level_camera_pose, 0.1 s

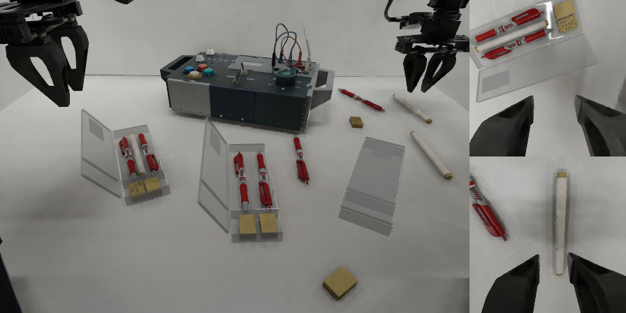R 417 249 607, 0 100 -2, 100 0 8, 28. L -221 139 349, 0 100 1, 4 1 -100, 40. Camera 312, 0 59 81, 100 0 0
R604562402500600498600500508028 L445535337500600501504501400040

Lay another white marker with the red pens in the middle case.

R606563403500600500600500507028 L445535337500600501504501400039
